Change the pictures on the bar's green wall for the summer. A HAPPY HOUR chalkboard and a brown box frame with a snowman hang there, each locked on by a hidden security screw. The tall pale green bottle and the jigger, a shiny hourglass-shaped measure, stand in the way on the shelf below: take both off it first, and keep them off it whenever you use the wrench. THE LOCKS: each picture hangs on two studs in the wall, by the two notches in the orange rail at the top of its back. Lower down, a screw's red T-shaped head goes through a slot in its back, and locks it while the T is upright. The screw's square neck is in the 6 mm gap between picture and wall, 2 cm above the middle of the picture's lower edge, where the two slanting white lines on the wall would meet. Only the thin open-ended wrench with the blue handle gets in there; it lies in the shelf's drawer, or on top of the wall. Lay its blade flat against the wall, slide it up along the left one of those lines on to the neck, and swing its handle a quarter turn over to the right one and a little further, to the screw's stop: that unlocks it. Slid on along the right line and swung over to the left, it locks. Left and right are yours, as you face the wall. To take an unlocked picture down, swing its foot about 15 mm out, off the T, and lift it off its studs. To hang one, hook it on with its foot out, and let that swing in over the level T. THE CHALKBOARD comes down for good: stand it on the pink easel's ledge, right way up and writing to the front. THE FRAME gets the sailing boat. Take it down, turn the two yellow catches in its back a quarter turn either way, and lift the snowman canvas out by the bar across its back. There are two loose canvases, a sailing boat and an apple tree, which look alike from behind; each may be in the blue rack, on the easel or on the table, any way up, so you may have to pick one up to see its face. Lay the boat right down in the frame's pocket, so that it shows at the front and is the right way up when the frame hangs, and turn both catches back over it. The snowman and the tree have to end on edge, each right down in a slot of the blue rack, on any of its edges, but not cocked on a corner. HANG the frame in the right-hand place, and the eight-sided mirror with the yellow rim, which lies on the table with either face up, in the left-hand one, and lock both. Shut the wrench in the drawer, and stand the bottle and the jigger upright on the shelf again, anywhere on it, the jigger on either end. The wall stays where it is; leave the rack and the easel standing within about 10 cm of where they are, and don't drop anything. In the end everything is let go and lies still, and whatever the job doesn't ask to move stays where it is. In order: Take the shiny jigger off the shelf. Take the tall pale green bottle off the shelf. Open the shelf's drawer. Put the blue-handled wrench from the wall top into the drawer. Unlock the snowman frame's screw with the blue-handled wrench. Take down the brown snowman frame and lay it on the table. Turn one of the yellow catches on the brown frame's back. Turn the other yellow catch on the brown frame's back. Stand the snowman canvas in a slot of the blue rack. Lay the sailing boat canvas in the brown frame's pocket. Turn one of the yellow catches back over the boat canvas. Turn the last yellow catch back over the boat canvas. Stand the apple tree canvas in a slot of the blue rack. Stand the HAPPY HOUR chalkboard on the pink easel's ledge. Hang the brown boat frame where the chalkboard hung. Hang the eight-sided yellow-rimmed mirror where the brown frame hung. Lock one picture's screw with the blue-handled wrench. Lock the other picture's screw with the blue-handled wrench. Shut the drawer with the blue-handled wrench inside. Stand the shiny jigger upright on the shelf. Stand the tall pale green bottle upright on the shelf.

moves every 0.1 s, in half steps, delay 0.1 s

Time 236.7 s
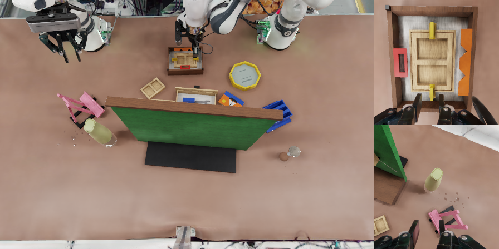C570 R399656363491593463407480470031e335595487 L504742434500600500499500600026e590598454

L500508500
L502516500
L502524500
L502530500
L498534498
L494538498
L492534496
